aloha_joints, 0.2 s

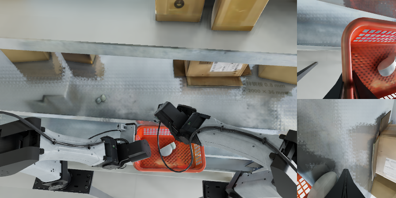R joints 55 85 48 -31 41 -31, 265 -123 23, 71 -14 -69, 67 -15 72, 0. L joints -74 87 33 -14 -23 -77, 145 54 -67, 48 -22 -85, 6 -96 29, 12. Camera -93 -14 739, 50 4 -87, 8 -100 0
[-1.287, 1.517, 0.582, -0.245, -0.408, -1.337, 0.12, 0.964, 1.476, 0.841, -0.542, 0.721, -0.545, 0.00]

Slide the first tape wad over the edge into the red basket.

[-1.287, 1.517, 0.582, -0.245, -0.408, -1.337, 0.00, 1.101, 1.436, 0.810, -0.742, 0.774, -0.307, 0.00]
